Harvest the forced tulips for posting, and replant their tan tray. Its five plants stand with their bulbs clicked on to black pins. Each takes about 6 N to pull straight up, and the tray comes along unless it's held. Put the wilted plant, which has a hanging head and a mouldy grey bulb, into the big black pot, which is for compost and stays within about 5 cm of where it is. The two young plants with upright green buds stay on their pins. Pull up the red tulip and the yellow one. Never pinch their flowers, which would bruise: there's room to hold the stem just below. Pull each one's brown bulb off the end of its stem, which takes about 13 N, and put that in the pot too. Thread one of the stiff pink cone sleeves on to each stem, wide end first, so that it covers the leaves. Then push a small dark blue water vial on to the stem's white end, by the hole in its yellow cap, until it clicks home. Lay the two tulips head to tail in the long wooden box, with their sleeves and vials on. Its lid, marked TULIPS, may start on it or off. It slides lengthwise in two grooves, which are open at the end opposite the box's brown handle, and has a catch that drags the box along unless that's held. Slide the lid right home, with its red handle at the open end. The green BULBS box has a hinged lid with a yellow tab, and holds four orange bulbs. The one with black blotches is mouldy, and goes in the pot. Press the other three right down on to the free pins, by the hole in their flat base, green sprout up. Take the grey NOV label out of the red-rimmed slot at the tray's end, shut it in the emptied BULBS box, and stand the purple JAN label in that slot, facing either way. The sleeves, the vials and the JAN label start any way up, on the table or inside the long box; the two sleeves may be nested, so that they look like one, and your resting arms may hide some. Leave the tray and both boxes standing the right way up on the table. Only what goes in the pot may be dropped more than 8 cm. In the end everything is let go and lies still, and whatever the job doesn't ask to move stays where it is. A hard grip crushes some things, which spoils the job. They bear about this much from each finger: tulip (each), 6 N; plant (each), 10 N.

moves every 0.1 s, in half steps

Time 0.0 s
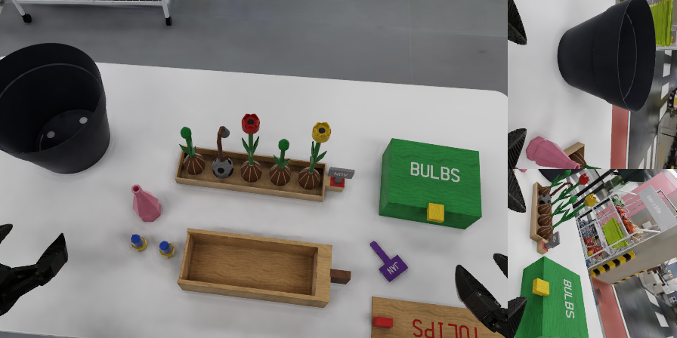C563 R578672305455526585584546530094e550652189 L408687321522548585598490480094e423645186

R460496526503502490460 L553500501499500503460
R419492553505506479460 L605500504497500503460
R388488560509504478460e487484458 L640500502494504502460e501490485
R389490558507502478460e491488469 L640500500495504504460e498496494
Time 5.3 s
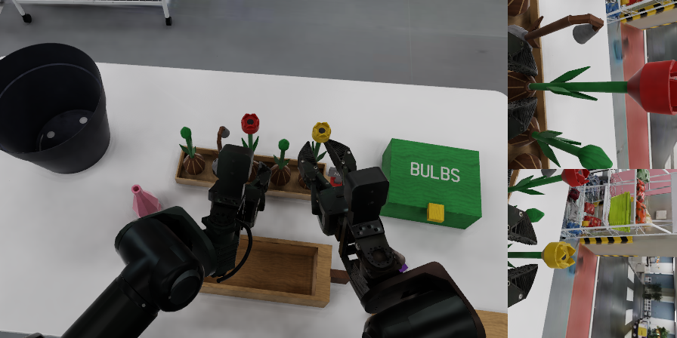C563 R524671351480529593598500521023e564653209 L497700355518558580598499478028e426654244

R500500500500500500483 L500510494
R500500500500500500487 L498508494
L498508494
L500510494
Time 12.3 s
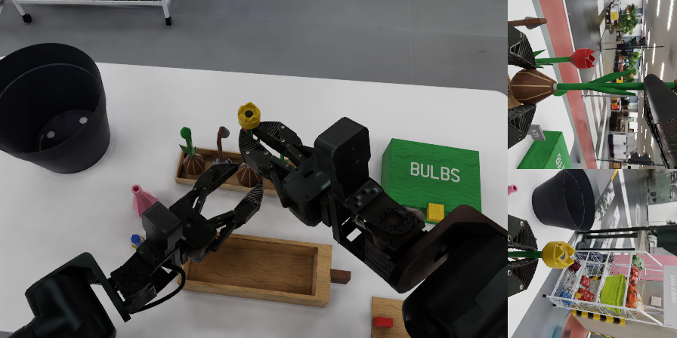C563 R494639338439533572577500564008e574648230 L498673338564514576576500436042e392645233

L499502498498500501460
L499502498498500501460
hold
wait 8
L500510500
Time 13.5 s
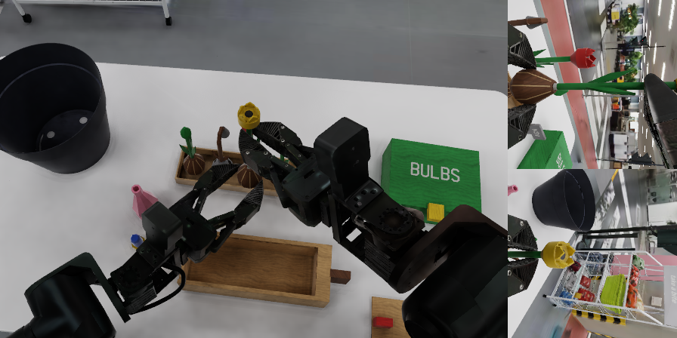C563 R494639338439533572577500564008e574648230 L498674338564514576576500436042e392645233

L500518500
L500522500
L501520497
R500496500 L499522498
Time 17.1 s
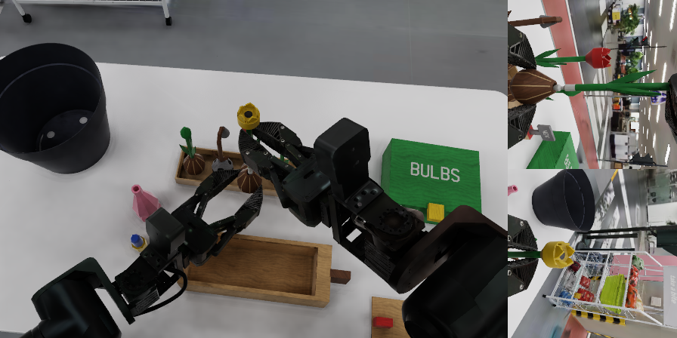C563 R494639337439532572577500564008e574648229 L498679338564515576577500436042e395646233

L500512500
L500514500
L501508497
hold
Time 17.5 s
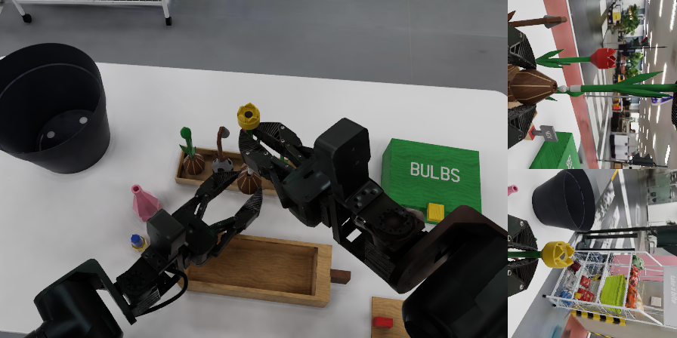C563 R494639337439532572577500564008e574648229 L498681338564515576577500436042e395646232

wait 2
L484512478
L465522459
L430512463499496503490
L409486481497492503490
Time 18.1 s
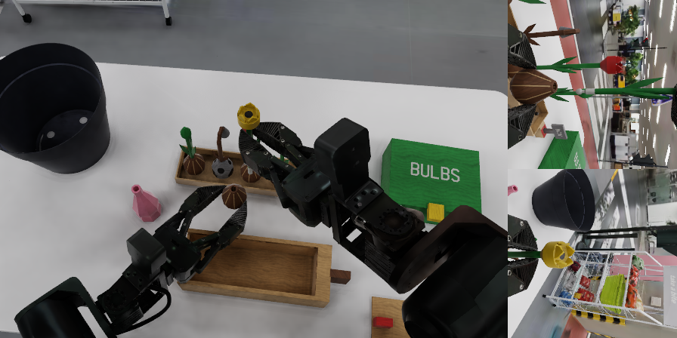C563 R494639337439532572577500564008e574648229 L488682332562515577578500437042e388643228

L394462511497486503490
L392454529496484501490e442452480
L388452537496484501490e447448482
L386454537495484504490
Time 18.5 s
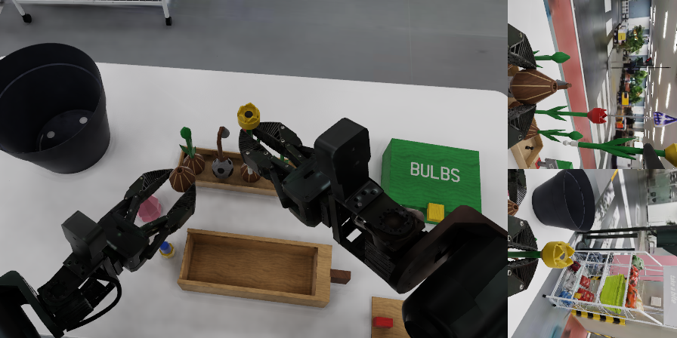C563 R494639337439532572577500564008e574648229 L466674337554518582584498446042e376632224

L386452537496484506490
L390450536497484503490
L388452537497484503490e456434496
L389454539495484504490e461432497
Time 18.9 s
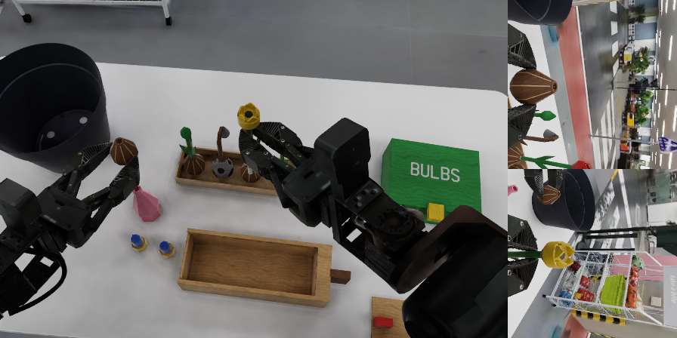C563 R494639337439532572577500564008e574648229 L443664345543522587590498456042e366618225

L389462545493480505490
L388468549493476505490
L391480557491472505490
L389490564490468508490
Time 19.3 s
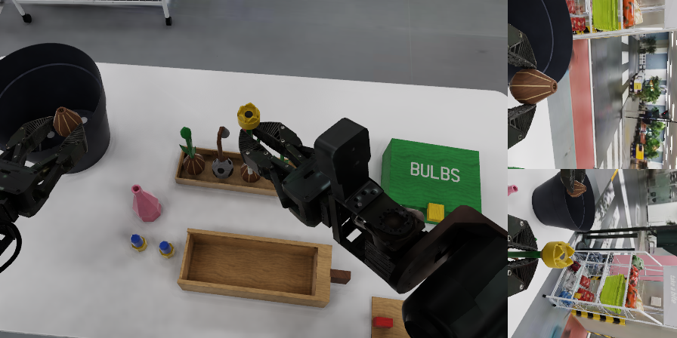C563 R494639337439532572577500564008e574648229 L420659356525529592597498474042e362609227

L393492569492466507490e507514514
L393492571491466505490e514528521
L437492543494480502490
L481490517501494502490
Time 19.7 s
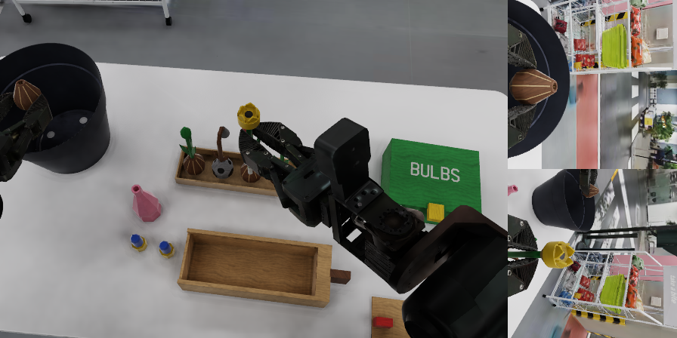C563 R494639337439532572577500564008e574648229 L404658366508534594600500492042e363611230

hold
hold
hold
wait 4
R513504506491506529500 L500500500500500500518
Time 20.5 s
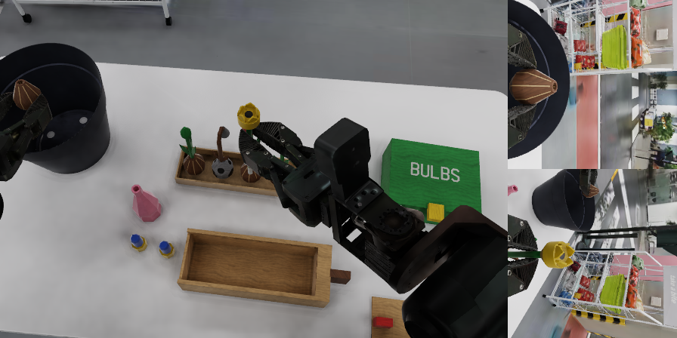C563 R494639337439532572577500564008e574648229 L404658366507534594600500492042e363612230

R525508512482512557500 L500500500500500500518
R537522515475516568500 L500500500500500500515
R537518515477516567500 L500500500500500500507
R537516515477516567500
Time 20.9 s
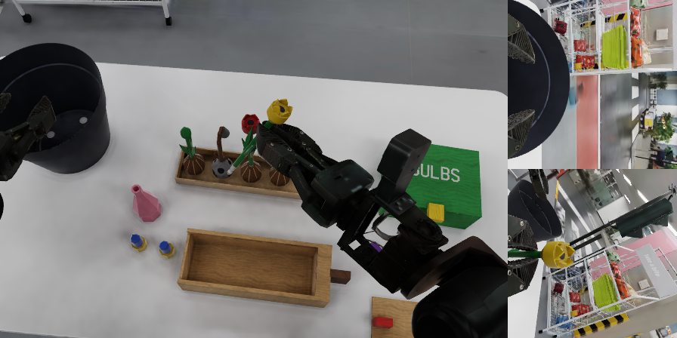C563 R500640340435511575570548553008e561654214 L404658366507534594600500492058e363611231

R535516515477516567500e456508458
R535516515477516569500e465504466 L533502467484506503500
R537520515477514567500 L568502434468512507500
R532518514477514567500 L589494422465518508500
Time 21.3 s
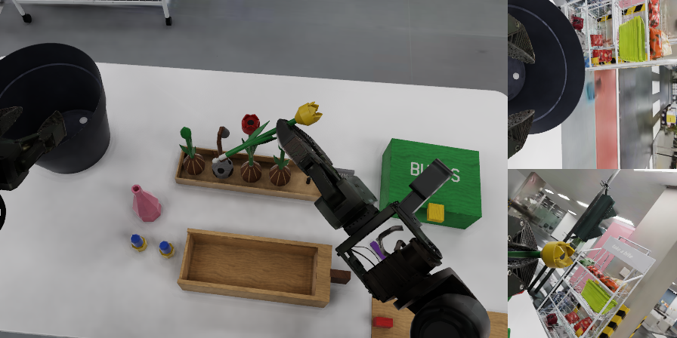C563 R507643343443493582541584536008e551656208 L412660357510549587599501488058e360604233

R535514515479516567500 L589502420465518508500
R535514515479516569500e475500483 L585512422467518507473e494454538
R535516515477514569500e497498484 L584522424467518507473e507500538
R525522512476510565500 L581536428467516509479
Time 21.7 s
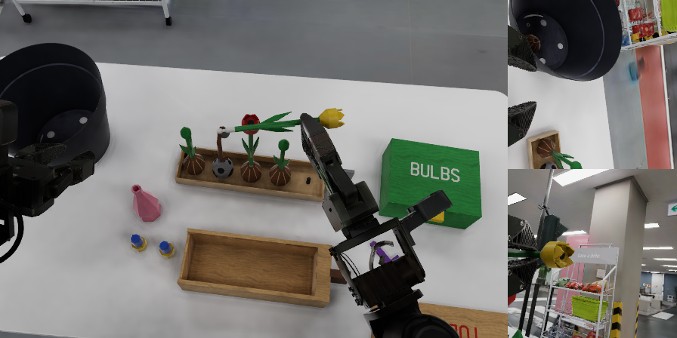C563 R515645347459481589496598519008e545656204 L428665341515571569597503476036e360599239

R525518512478512565500 L583538433470516506492
R513510506488508538500e512498492 L583544435470516504500
R496506499497500510500e530498496 L575548436468514505500
R493500498 L549526464482508502500
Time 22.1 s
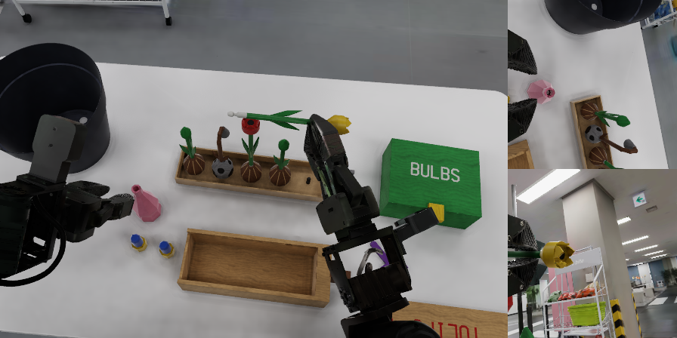C563 R518647348468480593475596512008e547655203 L443674327517585551594501466031e367614247

R494498500 L517504494
R496498501
hold
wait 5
L506518511
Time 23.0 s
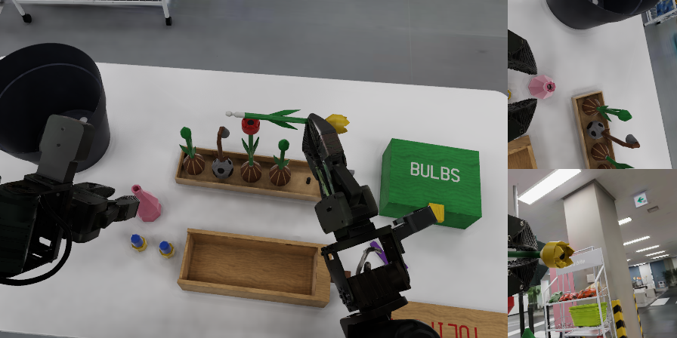C563 R518646348468479592475596513008e547655203 L444675327518585550594501466031e369615249

L509534520
L508532518
L506524517
L505522515
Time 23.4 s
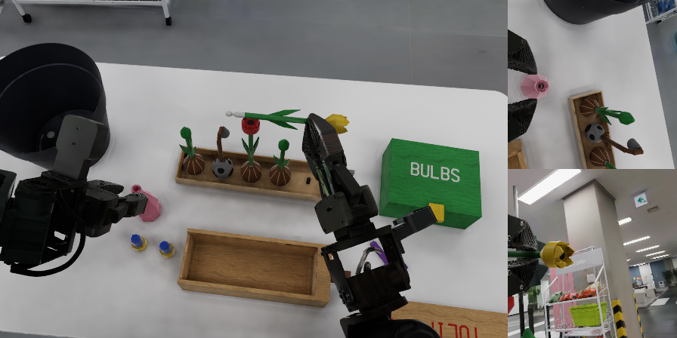C563 R518646348468479592475596513008e547655203 L446681331518585550594500466031e372620250

L504520511
L503516509
L503510508
L502510506
